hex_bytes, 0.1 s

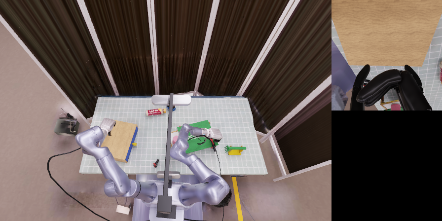R 329 1213 491, -9 94 33, 97 0 25, 0, tips -23 96 98, -46 100 126, -43 80 79, -55 82 65, -70 76 55. L -384 1131 513, 27 96 -7, 20 1 98, 65, tips 31 82 126, 51 133 140, 44 69 83, 55 73 67, 70 70 57. Camera 1348, -1 86 51, 100 1 0

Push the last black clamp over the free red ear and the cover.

8328287878367F17C4FFF8008008008008008008008008008008008008008008007747C286D81677F8286EA8008008008017EC7FE800800800800800800800800800
